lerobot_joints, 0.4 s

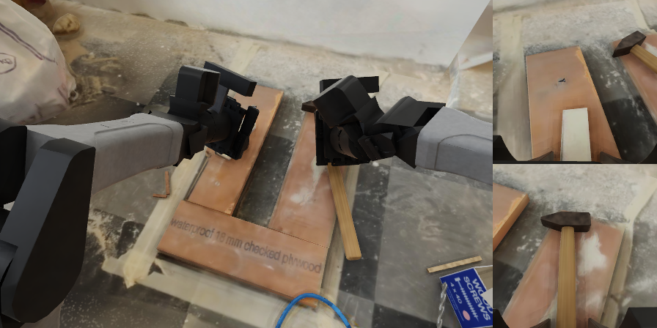R joints 44 143 123 -37 27 33, 455 -26 32, 66 0 -75, 4 -100 4, 44. L joints -20 122 80 2 12 9, 496 175 34, 63 -45 -64, -57 -82 2, 54. Camera 71 154 585, 55 -1 -83, -1 -100 0
{"right_j1.pos": 43.9, "right_j2.pos": 143.3, "right_j3.pos": 122.5, "right_j4.pos": -36.9, "right_j5.pos": 27.3, "right_j6.pos": 32.7, "right_grip.pos": 60, "left_j1.pos": -20.0, "left_j2.pos": 122.4, "left_j3.pos": 79.9, "left_j4.pos": 2.0, "left_j5.pos": 12.1, "left_j6.pos": 9.0, "left_grip.pos": 74}

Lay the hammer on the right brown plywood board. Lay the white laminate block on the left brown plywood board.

{"right_j1.pos": 49.1, "right_j2.pos": 128.5, "right_j3.pos": 112.6, "right_j4.pos": -42.4, "right_j5.pos": 30.1, "right_j6.pos": 37.7, "right_grip.pos": 60, "left_j1.pos": -17.9, "left_j2.pos": 104.4, "left_j3.pos": 69.9, "left_j4.pos": -4.6, "left_j5.pos": 13.4, "left_j6.pos": 10.8, "left_grip.pos": 73}
